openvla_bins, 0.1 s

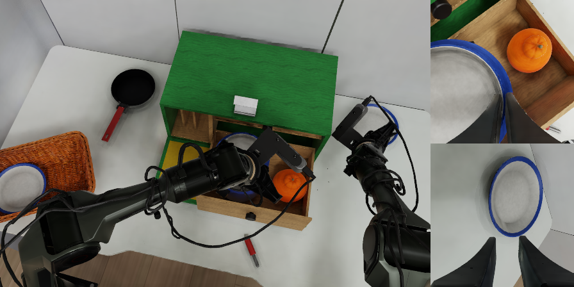R 401 -1 991, 40 -19 90, 54 -74 -40, 21. L 92 61 828, 34 11 94, 66 68 -32, 3. Camera 990, 0 -42 -91

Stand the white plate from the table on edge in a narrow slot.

128 129 131 125 129 124 52 128 128 128 128 128 128 0
